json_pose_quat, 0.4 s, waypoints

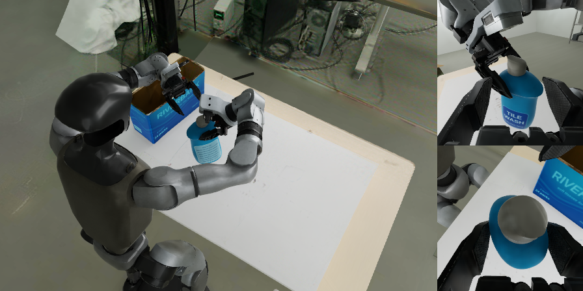R 270 -72 204, -33 65 -69, 88 48 3, 58. L 290 -23 252, -40 -91 -11, -90 41 -13, 59. Camera -276 -453 1083, 49 29 -82, 52 -85 0
{"right": {"position": [0.270, -0.072, 0.204], "rotation": [0.333, -0.463, -0.793, -0.213], "gripper": 0.058}, "left": {"position": [0.290, -0.023, 0.252], "rotation": [0.536, 0.366, -0.647, 0.400], "gripper": 0.059}}

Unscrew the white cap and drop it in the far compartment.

{"right": {"position": [0.270, -0.073, 0.204], "gripper": 0.019}, "left": {"position": [0.270, -0.068, 0.245], "rotation": [0.555, 0.331, -0.669, 0.366], "gripper": 0.058}}
